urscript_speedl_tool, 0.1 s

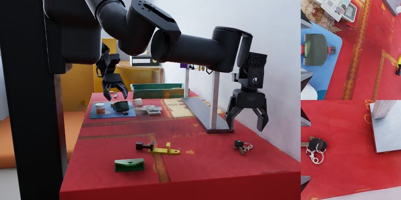R 291 272 726, 0 100 0, 100 0 -7, 79. L -149 269 1124, 36 71 -60, -86 0 -51, 72. Camera 334, 0 24 97, 100 0 0

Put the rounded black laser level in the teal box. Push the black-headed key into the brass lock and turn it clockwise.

speedl(in_tool([0.002, -0.004, 0.091, 0.00, 0.00, 0.00]), a=5) # right
rq_move(66) # right
speedl(in_tool([0.004, 0.004, 0.083, 0.00, 0.00, 0.00]), a=5) # left
rq_move(85) # left
